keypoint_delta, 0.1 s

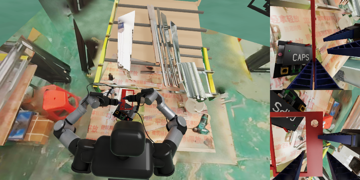R -65 1117 431, -70 70 13, -71 -66 -25, 57. L -105 1142 408, 71 66 24, 70 -61 -37, 6. Camera 1379, 1 91 42, 100 -1 0

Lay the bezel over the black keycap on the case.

R511490498503503502496497500 L500500500496503502504496498
